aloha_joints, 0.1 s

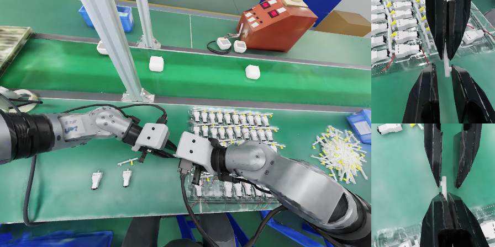R joints -26 -38 35 -37 22 63 28, 206 -15 67, 20 64 -74, 95 -30 -1, 3. L joints -83 48 -122 18 -62 -33 -42, 218 9 64, -28 -80 -53, -94 33 1, 14. Camera 153 1 377, 44 -8 -89, -5 -100 7
[-1.446, 0.839, -2.123, 0.310, -1.074, -0.575, -0.727, 0.18, -0.450, -0.665, 0.610, -0.654, 0.387, 1.102, 0.489, 0.04]

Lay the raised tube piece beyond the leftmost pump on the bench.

[-1.438, 0.837, -2.124, 0.316, -1.064, -0.582, -0.730, 0.00, -0.451, -0.664, 0.609, -0.656, 0.386, 1.105, 0.488, 0.00]
